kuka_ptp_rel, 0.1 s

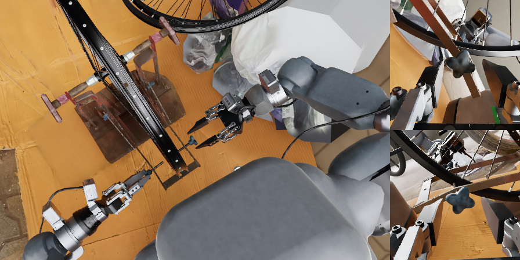R joints -64 48 -9 75 40 20 -69, 249 -60 207, -1 99 -14, 95 -3 -30, 45. L joints 74 -45 4 -74 -64 14 72, 231 94 213, 15 -99 -3, -43 -9 90, 44. Camera 98 27 1428, 14 -8 -99, -50 -87 0

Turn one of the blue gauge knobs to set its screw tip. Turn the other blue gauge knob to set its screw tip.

R: PTP_REL {A1 -0.28, A2 0.65, A3 1.14, A4 -0.12, A5 -5.72, A6 9.49, A7 2.13}
R: GRIP(43.4)
L: PTP_REL {A1 -0.05, A2 0.23, A3 0.19, A4 -0.09, A5 -4.93, A6 9.57, A7 -2.49}
L: GRIP(42.1)
